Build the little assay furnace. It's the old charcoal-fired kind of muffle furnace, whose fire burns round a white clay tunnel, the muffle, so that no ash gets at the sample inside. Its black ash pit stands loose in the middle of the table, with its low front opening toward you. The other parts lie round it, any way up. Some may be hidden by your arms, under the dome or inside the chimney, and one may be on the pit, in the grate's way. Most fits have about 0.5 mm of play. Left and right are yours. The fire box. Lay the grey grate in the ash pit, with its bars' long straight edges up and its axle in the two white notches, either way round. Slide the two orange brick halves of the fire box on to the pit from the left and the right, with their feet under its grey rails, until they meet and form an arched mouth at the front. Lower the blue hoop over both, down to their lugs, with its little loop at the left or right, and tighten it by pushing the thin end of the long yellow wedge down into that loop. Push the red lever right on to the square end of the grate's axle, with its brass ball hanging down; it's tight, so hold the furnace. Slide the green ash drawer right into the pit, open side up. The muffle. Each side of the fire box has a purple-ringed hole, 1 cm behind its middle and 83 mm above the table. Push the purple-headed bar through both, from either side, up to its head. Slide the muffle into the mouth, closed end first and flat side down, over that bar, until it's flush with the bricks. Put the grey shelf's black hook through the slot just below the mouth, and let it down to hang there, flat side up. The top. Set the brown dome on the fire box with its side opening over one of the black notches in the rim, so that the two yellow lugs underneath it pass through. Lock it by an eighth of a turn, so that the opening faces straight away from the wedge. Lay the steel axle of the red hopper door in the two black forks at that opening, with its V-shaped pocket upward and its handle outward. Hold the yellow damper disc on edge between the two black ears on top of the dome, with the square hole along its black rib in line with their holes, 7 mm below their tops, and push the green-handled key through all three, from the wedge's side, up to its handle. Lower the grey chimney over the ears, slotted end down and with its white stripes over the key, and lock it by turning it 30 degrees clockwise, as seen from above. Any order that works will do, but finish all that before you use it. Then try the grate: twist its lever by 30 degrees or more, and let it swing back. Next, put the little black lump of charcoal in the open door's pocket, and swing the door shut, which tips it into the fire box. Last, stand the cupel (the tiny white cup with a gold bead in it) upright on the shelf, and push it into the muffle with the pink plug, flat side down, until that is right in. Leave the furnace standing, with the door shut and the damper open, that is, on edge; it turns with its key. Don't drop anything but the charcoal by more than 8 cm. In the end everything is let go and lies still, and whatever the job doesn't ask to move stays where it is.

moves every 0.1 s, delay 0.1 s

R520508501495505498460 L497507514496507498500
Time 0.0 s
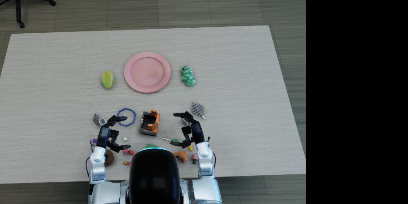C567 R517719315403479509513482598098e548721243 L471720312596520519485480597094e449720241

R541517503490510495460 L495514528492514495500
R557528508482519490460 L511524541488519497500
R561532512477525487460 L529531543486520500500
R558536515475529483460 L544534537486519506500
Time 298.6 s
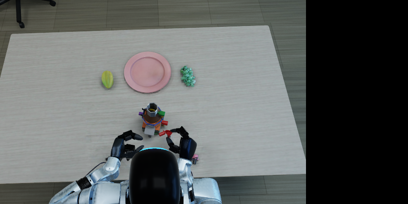C567 R516733313419513557543446573025e542719235 L485720301598500519481515597022e424701247

R490468495536497470490 L500501499500500501505
R484467490538495472490 L500501499500500501505
R478469483538492475490 L500501499500500501505
R475472479537490478490
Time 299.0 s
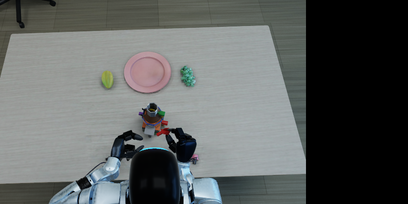C567 R511722310420513559516411542025e546720237 L485720301598500519481515597022e424701247

R478480480528490483490
R483487483520492488490
R491494490511496494490
R496498496506498497490
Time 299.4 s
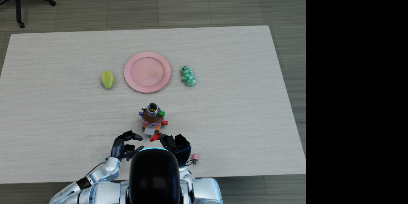C567 R505716304416510554499402517025e549720239 L485720300598501519481515597022e424701247

hold
Re496500498
Re496500497
hold
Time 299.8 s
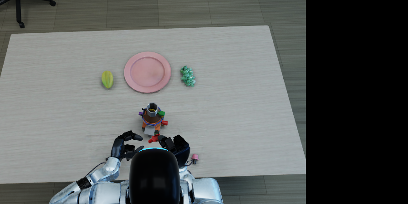C567 R505716304416509553499401515025e549720239 L485720300598501519481515597022e424701247

hold
hold
hold
hold
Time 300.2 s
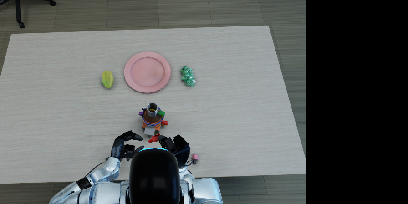C567 R505716304416510553498401515025e548720238 L485720300598501519481515597022e424701247

hold
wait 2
L507501502
L514502504500499499500
L519501504
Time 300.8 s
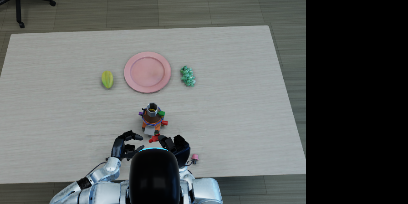C567 R505716304416510553497401515025e548720238 L487720301598500520480515597022e425703248

L517502503
L515503502
L514501502
L509501501500501501476
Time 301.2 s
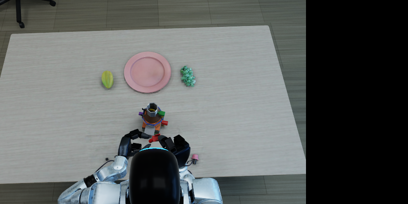C567 R505716304416510553497401515025e548720238 L493720302598499520480515597022e428708250

L504501501500501501476
L501501501500500500484
L500500501500500500492
L500500501500500500492
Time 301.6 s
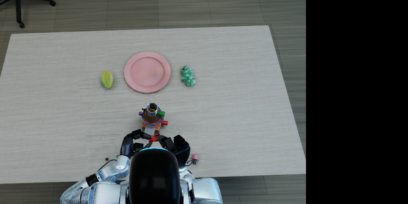C567 R505716304416510553497401515025e548720238 L494720302598500520480515597012e429709251

L500500501500500500492
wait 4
R500499499500500500517
R500499499500500500517
R500499500500500500515
R500499500500500500510
R500500500500500500508
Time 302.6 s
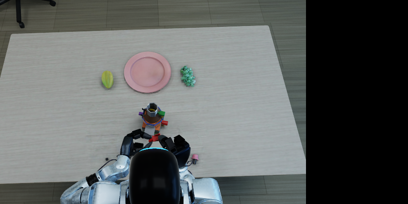C567 R505716304416510554497401515030e548720238 L494721303598500520480515597012e429709251

R500500500500500500506
R500500500500500500506
R500500500500500500506
R509499494500500500505
R518498488500500500505
R521497486500500501505
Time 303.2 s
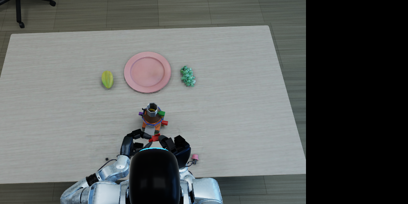C567 R507716302416512553496401516032e549719237 L494721303598500520480515597012e429709251

R520495489500501502505
R512496495501501502505
R507497498501501501505
R503499501500500501505
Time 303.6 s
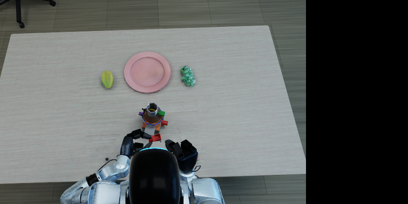C567 R511715299416510553497401515032e553716234 L494721303598500520480515597012e429709251

R502500501500500501505
R502500500500500501505
R502500500500501500505
R501501500499501500505
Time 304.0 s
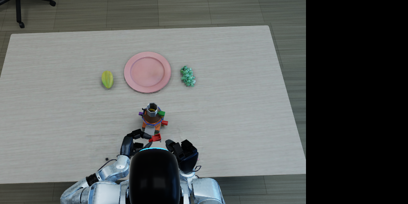C567 R512715299416510553498401515032e553716234 L494721303598500520480515597012e429709251

R501500501500500500505
R501500500500500500505
R500500500500500500505
R500500500500500500505
R500500500500500500505
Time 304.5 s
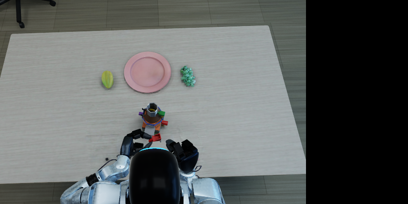C567 R512715299416510554498401515032e554715233 L494721303598500520480515597012e427706252

R512499500489501501496 L486492503502507510492
R524497500479502503500 L472484506504514519492
R525495509469503505500 L460483527506520528492
R519493519465504506500 L459486547507522529492
R513494526462505507500 L459496566507520530492
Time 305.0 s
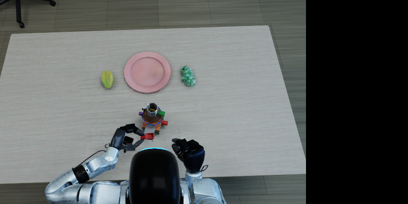C567 R519715302417525550501411546032e556713230 L483715309596528498501505600012e422694260

R510497527460505506500 L459506572505517530492
R506499528459505506500 L469520569504513527492
R505501528458505505500 L477532564502510524492
R504505527457506505500 L486531545501504516492
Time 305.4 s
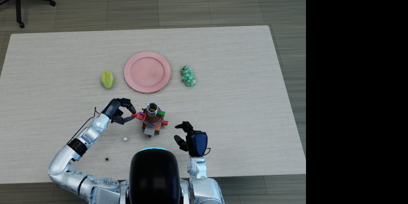C567 R520713313416541537508442581032e551718242 L476719332582554480522502597012e425691275

R504508526456507505500e478513591 L491524530501501510492
R501511526455508505500e480496589 L493511515501498505492
R499513528455509505500 L496500511502498502492
R494515529458509503500 L495495508503498501492
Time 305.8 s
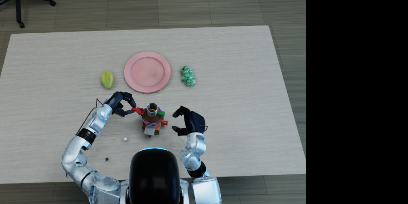C567 R518715323415551516512490599032e543720270 L475726338577560478524505597012e431694281

R488517529461508504500 L495494508503498501492
R485516521473506503500 L496494507
R486514514483504501500 L496494507
R492508507494503500500 L497494506
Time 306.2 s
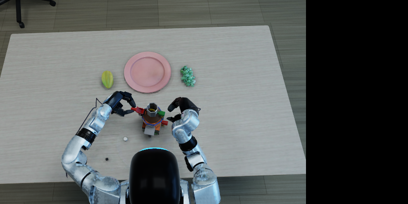C567 R513721330414551502518527595032e537715284 L475726338577560479524504597012e431694281

R497500505e491498502 L497495505
R500496504 L498497503
R500496504 L499499501
R502495504
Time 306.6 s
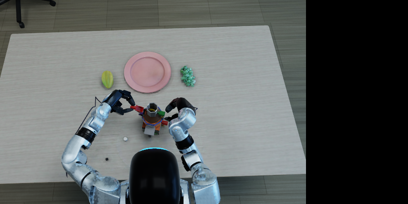C567 R512722330414551502519529594032e535715284 L474725339577561480523503597012e431694282

R501495504
R500496503
R500497502
hold
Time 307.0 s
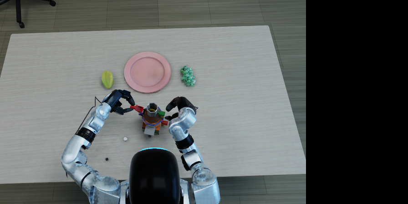C567 R512721331414551503520527594032e535714284 L474725340577561481522503597012e431694282

hold
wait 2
L502502500
L505504499
L508506499
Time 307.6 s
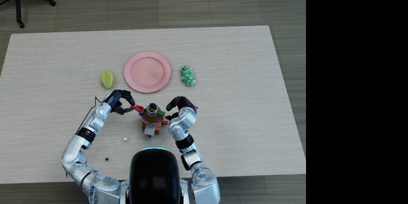C567 R512721331414551503520527594032e534714285 L474725340577561481522502598012e431694282

L509508498500501500492
L506508498
L503505498
L501503498
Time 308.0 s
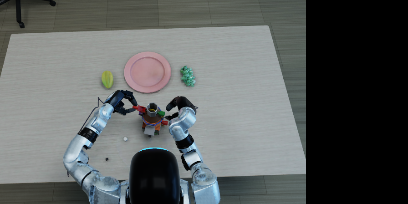C567 R512721331414551503520527594032e534714285 L476726340577561481522502597012e432695282

L502503498
L502503498
L501503498
L501502498
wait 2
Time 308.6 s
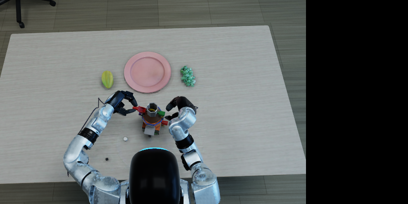C567 R512721331414551503520527594032e534714285 L476727339577561481523502597012e432695282

hold
L500501500
L500502500
L500503500
L500504501
L500504501
L499504501500501500492
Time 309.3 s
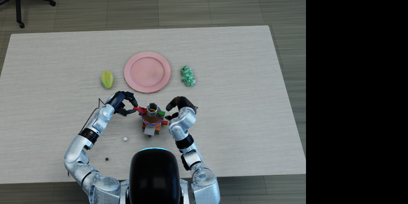C567 R512721331414551503520527594032e534714285 L477728339577561480523502597012e432696282

L499504501
L499505500
L500505500
L500505500
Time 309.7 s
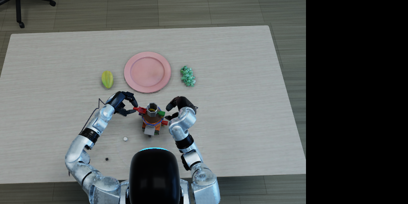C567 R512721331414551503520527594032e534714285 L477729339577561480524502597012e433696282

L500503500
hold
hold
hold
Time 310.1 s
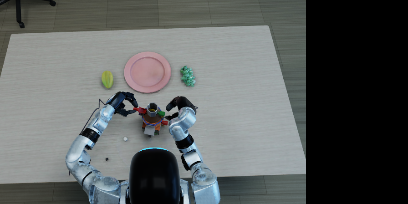C567 R512721331414551503520527594032e534714285 L477730339577561480524502597012e433697282

L500501499500500500515
L500501499500500500515
L500501499500500500512
L500500500500500500508
L500499500500500500506
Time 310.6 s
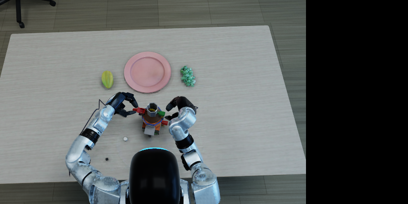C567 R512721331414551503520527594032e534714285 L477730339577561480524502597016e433697282

L500499501500500500506
L500499501500500500505
L500499501500500500505
R493504502497499500500 L500499501500500500505
R486508503494499500500 L500499500500500500505
R485509503495500500500 L500500500500500500505
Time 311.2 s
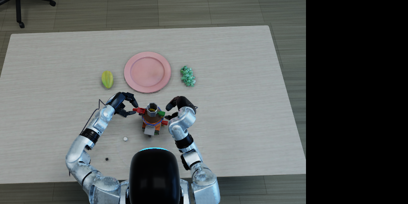C567 R509722332414552501520530593032e533714285 L477730339577561480524502597017e433697282

R488509501497500500500 L500500500500500500505
R493506500 L492493503500500500505
R496503500 L483486505500499500505
R498501499500500500469 L480484506500499500505
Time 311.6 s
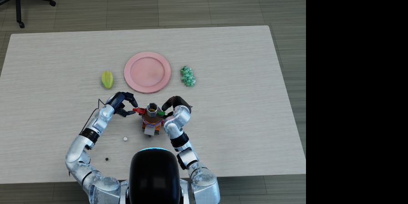C567 R507724332414552501520532593032e531713285 L474729340576562479524503597017e432696282

R498501499500500501469 L482484505501499499505
R499500499500500500479 L491489503501500498505
R499500499500499500485 L495493502501500498505
R499501499500499500485 L499496501
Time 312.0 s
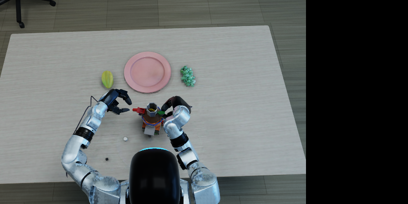C567 R507724332414552501520532593018e530713285 L470725341576562480524503597017e431694282

R499500500500500500485 L499497501
R499500500 L500497501
R500500500 L500498501
hold
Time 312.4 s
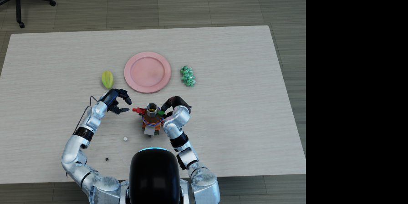C567 R507724332414552501520531593018e530713285 L470725341576561480524502597017e431694282

hold
hold
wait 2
R500500500504500499490
R500500500509500498490
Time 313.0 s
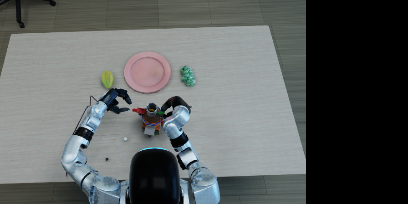C567 R507724332415552501520531593018e530714285 L470725341577561480524502597018e431694282

R500500500513500497490
R499500500514499497490
R499500500514499496490
R499500500515499496490
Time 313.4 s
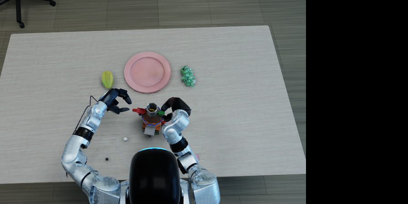C567 R507724332416554510521515597018e530716281 L470725341577561480524502597018e431694282

R499500499513499497490
R499500499511499498490
R499500500506500499490
R499500500503500499490
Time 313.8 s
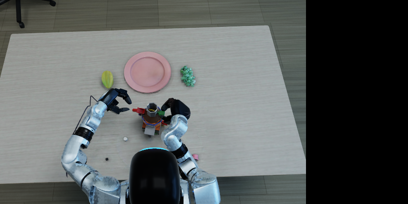C567 R507724332418555517521502598018e530718277 L470725341577561480524502597018e431694282

hold
hold
hold
hold
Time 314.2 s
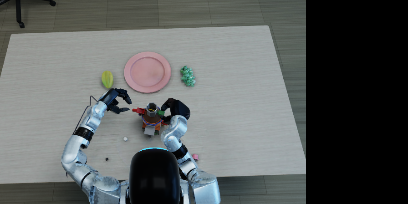C567 R507724332418555517521501598018e530719277 L470725341577561480524502597018e431694282

R500501499502500500490
R500500500504500499490
R499500500503499500516
R499500500502499500516
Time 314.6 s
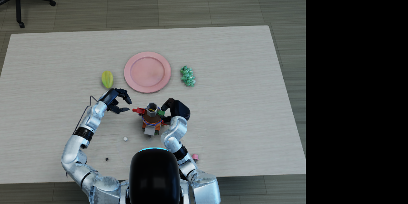C567 R507724332419555519521498598018e530719276 L470725341577561480524502597018e431694282

R499500500500499500513
R500500500500500500508
R500499500500500500507
R501499500500500500506
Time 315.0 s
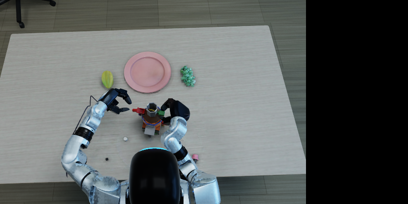C567 R507724332419555518521498598023e530719275 L470725341577561480524502597018e431694282

R501499500500500500506
R509494499501501500506
R516489497501501500506
R518487496501501500505
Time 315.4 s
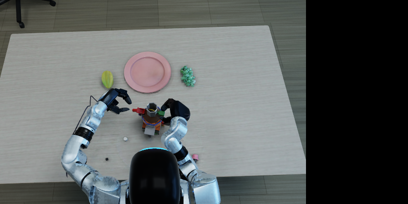C567 R509722331419555518520498598024e532719276 L470725341577561480524502597018e431694282

R516488496500501500505
R510492498500501500505
R506496500500501500505
R503499501500501501505
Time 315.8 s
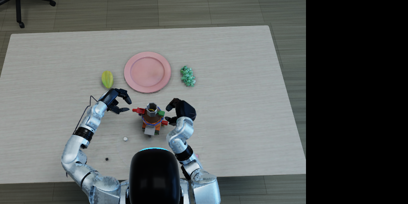C567 R512720330419556518520498598024e535719277 L470725341577561480524502597018e431694282

R503499501500501501505
R502499501500501501505
R502500500500501500505
R501500500500500500505
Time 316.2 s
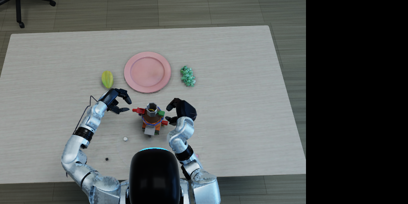C567 R512719331419555518520498598024e535719277 L470725341577561480524502597018e431694282

R501500500500500500505
R500490503502490505531
R499480506503481509531
R481478512501474512526
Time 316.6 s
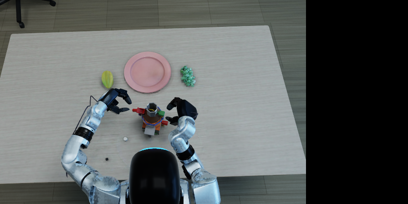C567 R513717332415552512512497599038e536718279 L470725341577561480524502597018e431694282

R463483515496473512517
R463496511494481508512
R472505505495490504509
R486506501497497501507
